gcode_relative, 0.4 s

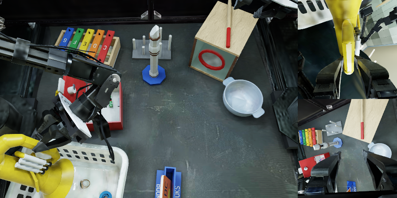R 148 -211 331, 43 24 -87, -19 -92 -35, 45. L -123 266 223, -63 73 -24, -75 -51 41, 21. Camera -296 21 770, 45 -1 -89, -2 -100 -1

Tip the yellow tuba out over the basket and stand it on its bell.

T1 G91 G1 X0.0 Y0.0 Z0.0 A0.0 B0.0 C0.0 S45.3
T2 G91 G1 X-0.1 Y-0.1 Z0.8 A0.0 B0.0 C0.0 S0.0
